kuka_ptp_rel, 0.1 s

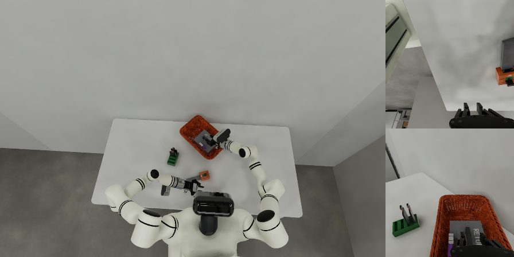R joints 46 108 -100 -61 59 46 -31, 537 -39 142, 55 54 -64, 70 -72 -1, 35. L joints -26 -88 139 80 -119 -46 -85, 235 18 99, -6 -79 -60, 100 -8 0, 20. Camera -90 48 1405, 48 1 -87, 0 -100 -1

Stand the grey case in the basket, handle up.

R: PTP_REL {A1 -0.84, A2 -1.14, A3 0.27, A4 -3.03, A5 -0.36, A6 1.65, A7 1.67}
R: GRIP(35.5)
L: GRIP(20.2)
